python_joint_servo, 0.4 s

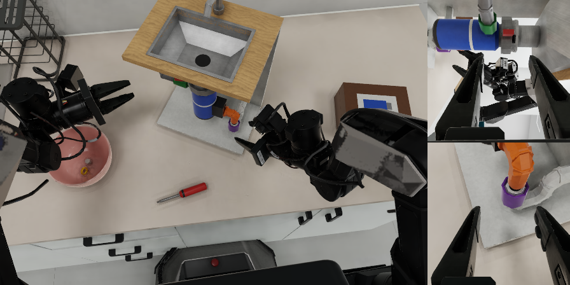R joints 27 131 -30 -70 14 -8, 379 -103 76, 66 59 -47, 67 -74 0, 48. L joints -5 134 -58 -72 -67 -85, 452 150 193, 31 -95 -3, 2 -2 100, 37. Camera 54 20 763, 41 -6 -91, -14 -99 0
right.servo_j([0.466, 2.282, -0.520, -1.221, 0.240, -0.140])
right.gripper.move(0.048)
left.servo_j([-0.087, 2.341, -1.004, -1.252, -1.161, -1.481])
left.gripper.move(0.037)

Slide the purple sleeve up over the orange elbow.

right.servo_j([0.455, 2.280, -0.529, -1.204, 0.228, -0.130])
